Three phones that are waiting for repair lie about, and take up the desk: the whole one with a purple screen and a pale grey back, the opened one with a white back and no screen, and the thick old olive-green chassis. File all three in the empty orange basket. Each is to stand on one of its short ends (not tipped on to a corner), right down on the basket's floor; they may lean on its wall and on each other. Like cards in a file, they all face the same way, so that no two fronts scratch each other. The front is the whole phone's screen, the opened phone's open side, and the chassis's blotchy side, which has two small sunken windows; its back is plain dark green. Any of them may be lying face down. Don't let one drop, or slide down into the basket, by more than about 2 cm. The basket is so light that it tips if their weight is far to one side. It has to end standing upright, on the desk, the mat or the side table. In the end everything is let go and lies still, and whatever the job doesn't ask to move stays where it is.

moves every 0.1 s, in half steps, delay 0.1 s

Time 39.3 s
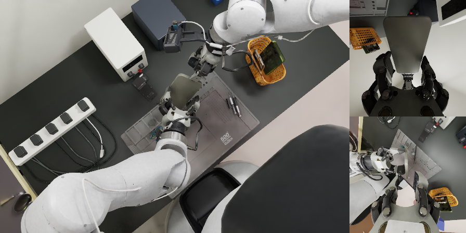C581 R510701311463587467514540590038e604612317 L505720305518540590409471531071e453628232

R494520495 L500496503
R495516496500498500491 L496498502
R497514495500500500491
R495514493500500500494
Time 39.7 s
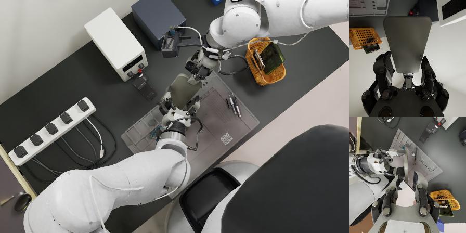C581 R508704310463587466513541591033e602614317 L504720306518539590410470531071e455627233

R495514493 Le517490511
R497514495 Le517490511
R497510497
R500506497501500498470
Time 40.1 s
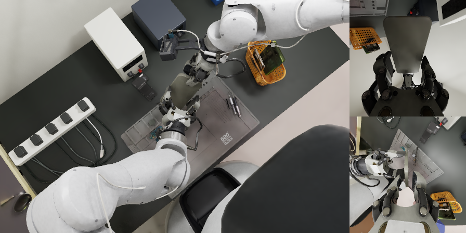C581 R507707309463586466512541590030e600614318 L505719306518539590410470531071e457626234

R500502500501500498471
R501502498500500500484
R501502498500500500492
R501500498500500500492
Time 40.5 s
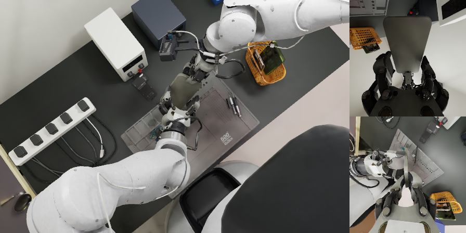C581 R507707309463587467513540591009e600615318 L504719306518539590410470531071e457625234

R503500500500500500492
hold
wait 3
L500500500500500500527
L500500500500500500527
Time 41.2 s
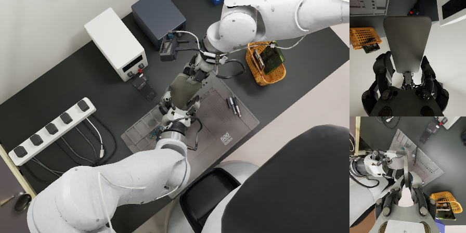C581 R507707309463587467513540591009e600615318 L505719306519539590410470531074e457625234

L500502500500500500520
hold
hold
hold
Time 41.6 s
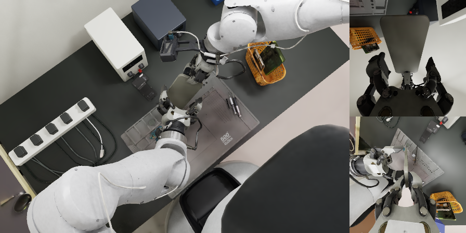C581 R507707309463587467513540591009e600614318 L504719306518539590410470531096e456625234

hold
L498490478
L494480457
R507494503507490501492 L491474441
R517490508513480503492 L489472437
R513492506509486502492 L493482458e497474495
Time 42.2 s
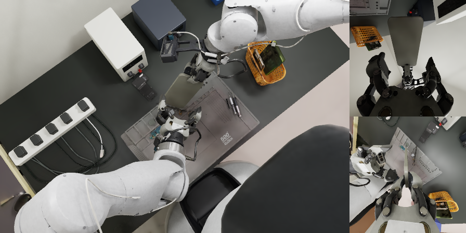C581 R509706309464588468505536593009e601614317 L503715295518539590410470531096e453622232

R518490507512484502492 L497494485e512482507
R528486507519474502492
R534482512520472503492
R536482513520470503492
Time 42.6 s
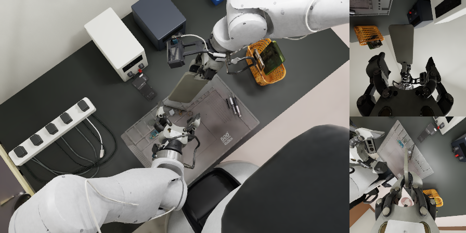C581 R514704311468591473489525596009e605611316 L502714293518539590410470531096e454619231

R538482513520470503492 Le517488511
R538482513519470502492 Le522486515
R540484514519470502492
R540484514520470501492
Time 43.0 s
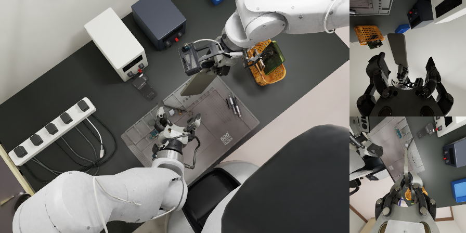C581 R521701314472593479469512594009e611610314 L502714293519539590410470531096e456618233

R541486513518470499492
R541486513517468501492
R543486514517470501492 Le524486514
R543486514517470501492 Le529486515
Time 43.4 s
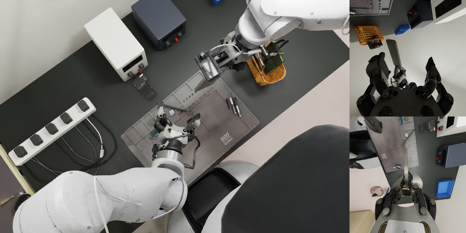C581 R531699317476596486447499585009e619610312 L502714293518539590410471531096e456618233

R544488515517468498492
R544488515517470498492
R543488514516470500492
R542490511514468498492 Le524490512
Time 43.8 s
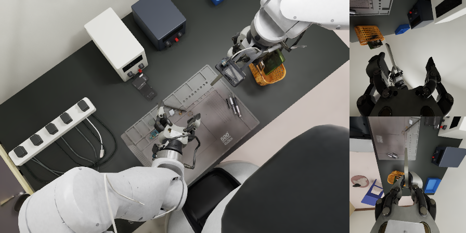C581 R542696321481598494425489566009e628612308 L502714293518539590410470531096e459616235

R542492511514468498492 Le527488514
R541490513515468497492
R543490514515468494492
R551488520518468491492
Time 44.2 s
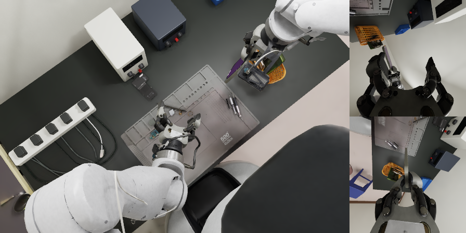C581 R549695323483598499413485547009e633610304 L502714293519539590410470531096e461615236

R547492518516468493492
R547494515515468491492e509464469 Le518492509
R543496514513468493492e510472472 Le518492509
R543496514513468493492
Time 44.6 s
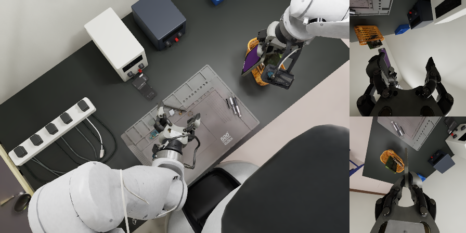C581 R560694328488599508403487519009e634599297 L502714293519539590410470531096e463615237

R541498510512468492492
R538500510512466492492e481444469
R538502510512466489492e465430467
R546502514513470484492
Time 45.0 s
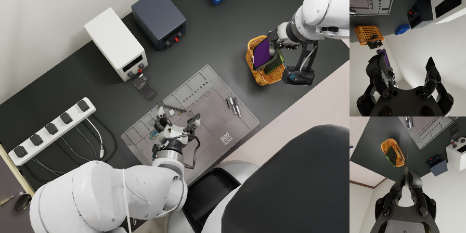C581 R566694330489599513401490496009e634594292 L502714293518539590410470531096e464615237

R528502507508482491492
R520502503506484492492
R519504505506478492492e480474487
R520504503506480492492e482476488
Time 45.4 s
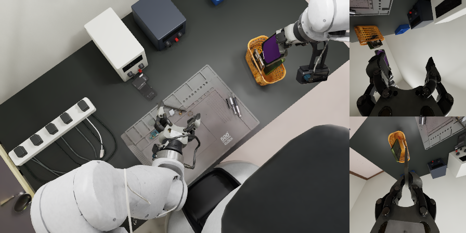C581 R571694332493598518402497479009e631587289 L502714293518539590410470531096e464614237

R519504502503488493492
R513504500502490494492 Le509496505
R513504503504486495492 Le509496505
R516506503504484495492
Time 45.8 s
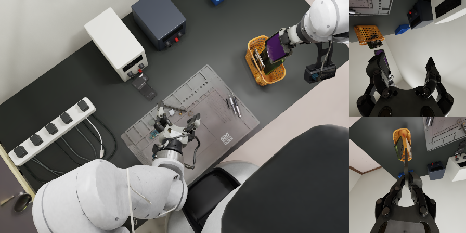C581 R574695333495598521406503467009e628584287 L502714293518539590410471531096e465614237

R516506503503484493492
R512504502502490494492
R507502498
R504502498
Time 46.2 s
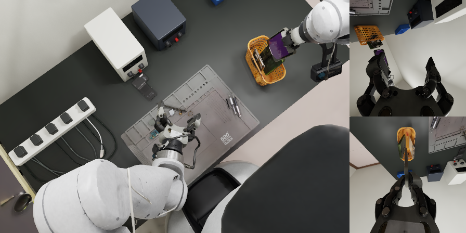C581 R576695334497597523408506461009e627583287 L502714293519539590410471531096e465614237

hold
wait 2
R502528504496498499492
R500556510488498498492
R498572512486500499492
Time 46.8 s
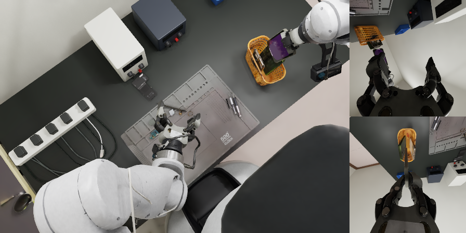C581 R576701335497598519409505459009e626585290 L502714293518539590410470531096e465614237

R498574512486502499492
R499554507490502500492
R497554507490500497492
R491564511489500494492
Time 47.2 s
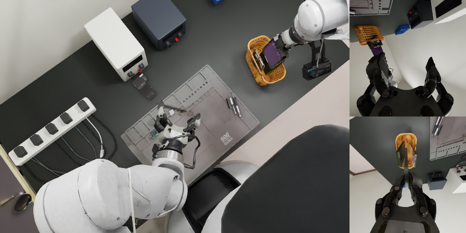C581 R576711337498599512409503459009e622592300 L502714293518539590410470531096e465614237

R495552506491500495492
R496548502494500495492
R493548505495500493492
R495546503495502493492
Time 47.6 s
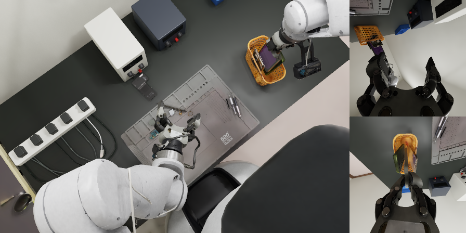C581 R574723339502600507409505459009e616599308 L502714293518539590410470531096e465614237

R496536502
R497530500
R497524500500500497492
R499520502
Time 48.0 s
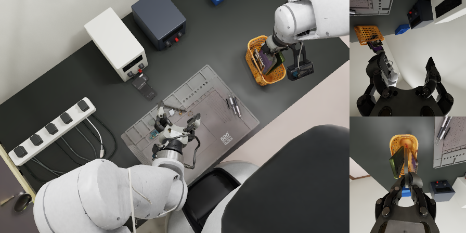C581 R574729339504600505409506459009e612603311 L502714293518539590410470531096e465614237

R499512502
R500512500
R499512502
R499514502
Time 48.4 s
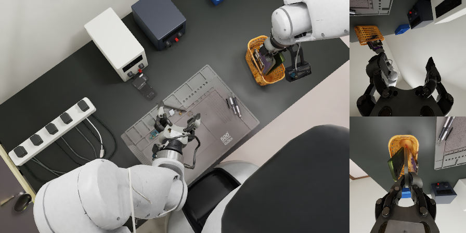C581 R573731339505600505409507459009e610605313 L502714293518539590410470531096e465614237

R497514500
R498510499
R500504500
hold
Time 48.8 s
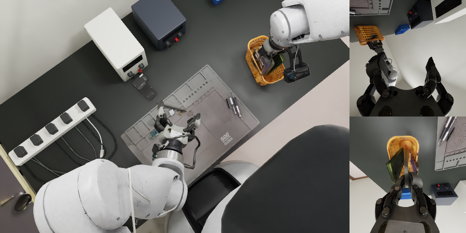C581 R573734339505600505409507459009e610607313 L502714293518539590410470531096e465614237

hold
hold
R499500502501500498514
R499500502501500498509
R500500500500500500505
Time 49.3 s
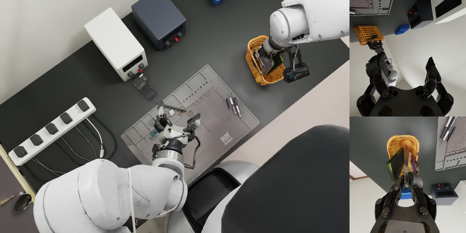C581 R573734339506600506409507459018e609607313 L502714293518539590410470531096e465614237

hold
hold
hold
R494494498
R488486496
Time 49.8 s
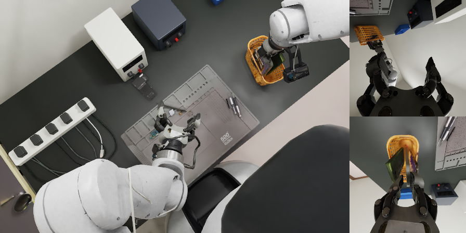C581 R573733339506600506409508460017e610606313 L502714293518539590410470531096e465614237

R481460492
R481438492
R483424496502498501521
R487420497502498501521
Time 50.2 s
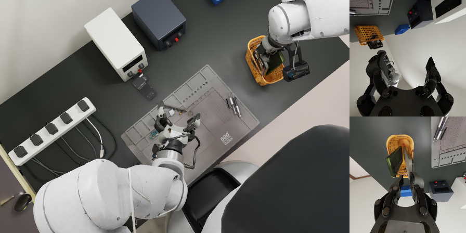C581 R570725337506600505409507459021e610601311 L502714293518539590410470531096e465614237

R493434499500500500535
R496448502501500498524
R498474499501500498513
R498492499
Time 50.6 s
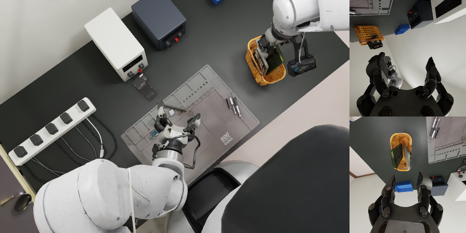C581 R569712337506600506409508459059e612594306 L502714293518539590410470531096e465614237

hold
hold
hold
hold
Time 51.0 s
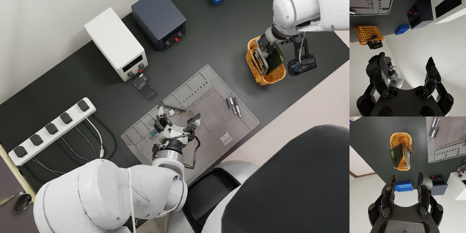C581 R569713337506600506409508459059e612594306 L502714293518539590410470531096e465614237

hold
hold
hold
hold
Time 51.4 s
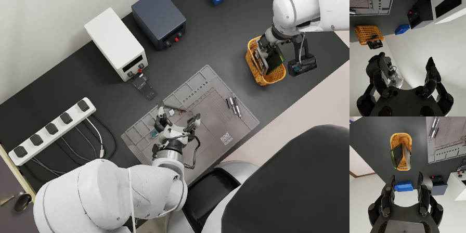C581 R569713337506600506409508459059e612594306 L502714293518539590410470531096e465614237

hold
hold
hold
hold
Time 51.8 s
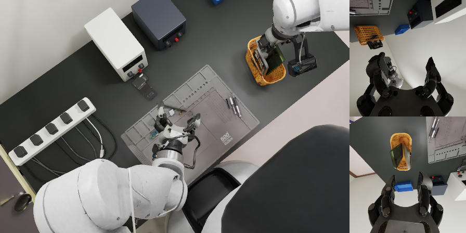C581 R569713337506600506409508459059e612594306 L502714293518539590410470531096e465614237

done
